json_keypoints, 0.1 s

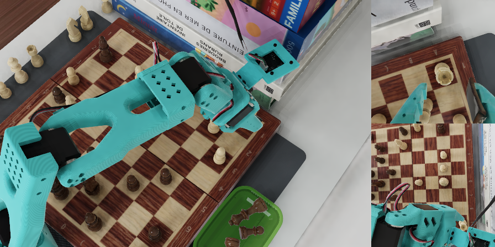R 302 -99 69, 49 -13 -86, -28 -96 -1, 25. Camera 51 -206 555, 35 29 -89, 64 -77 1
{"arm": {"points": [242.6, -82.8, 172.5, 308.1, -77.1, 69.6, 295.7, -120.5, 69.2]}}

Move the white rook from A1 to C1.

{"arm": {"points": [246.0, -81.2, 171.4, 311.6, -75.0, 68.5, 298.9, -119.4, 68.1]}}
